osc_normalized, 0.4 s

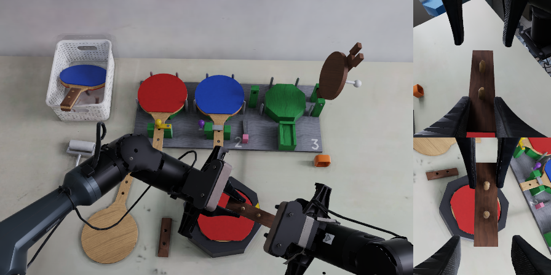R 193 -164 262, 42 49 -76, 90 -35 26, 45. L 227 -89 247, -14 -79 -59, -90 36 -26, 23. Camera -2 -50 946, 46 2 -89, 4 -100 0

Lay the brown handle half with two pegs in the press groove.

[0.003, -0.003, 0.000, 0.001, 0.004, -0.009, 0.09, 0.001, 0.002, 0.005, 0.000, 0.000, 0.000, 1.00]
